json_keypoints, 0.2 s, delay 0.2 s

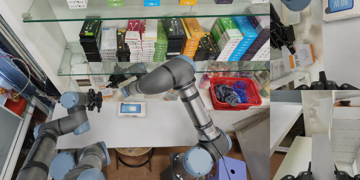R 571 171 152, -14 85 -50, 99 16 -1, 32. L 381 209 263, 48 -14 -87, -87 5 -49, 0. Camera -114 -28 1127, 54 -1 -84, -3 -100 -1
{"right": {"points": [588.0, 68.4, 212.0, 545.4, 166.8, 152.3, 596.6, 175.1, 151.9]}, "left": {"points": [324.1, 226.6, 366.8, 372.7, 210.0, 257.9, 390.1, 209.0, 267.6]}}

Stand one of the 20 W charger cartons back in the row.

{"right": {"points": [587.8, 67.5, 226.2, 561.0, 168.5, 166.5, 580.9, 171.8, 166.3]}, "left": {"points": [324.2, 226.6, 366.9, 372.7, 210.0, 257.9, 390.2, 209.0, 267.6]}}
